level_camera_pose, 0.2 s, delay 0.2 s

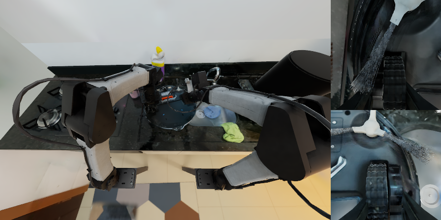R 144 491 366, -15 84 53, 96 -1 27, 34. L -82 495 313, -5 100 2, 96 4 28, 35. Camera 581, 1 87 49, 100 -1 0
R536623341485584553596499527034 L480624328495600502596504528035

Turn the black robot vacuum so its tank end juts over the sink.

R531621351467583546579497561000 L487627315500600491580505560000
